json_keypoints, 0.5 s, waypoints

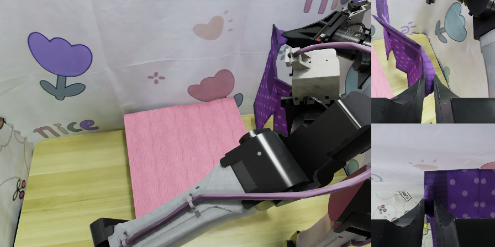R 428 -260 400, 80 57 -18, -5 -24 -97, 12. L 205 -225 414, 80 -52 -32, -39 -84 39, 12. Camera -50 53 834, 54 -9 -84, -16 -99 0
{"right": {"points": [331.9, -327.9, 422.0, 429.0, -255.8, 415.9, 427.5, -263.4, 385.1]}, "left": {"points": [109.5, -163.2, 451.4, 199.0, -238.3, 419.8, 211.2, -211.9, 407.4]}}

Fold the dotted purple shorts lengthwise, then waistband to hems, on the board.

{"right": {"points": [331.6, -220.2, 409.8, 424.1, -153.3, 371.4, 424.0, -165.3, 355.4]}, "left": {"points": [110.8, -104.5, 435.1, 196.8, -160.2, 371.8, 203.3, -141.8, 367.7]}}
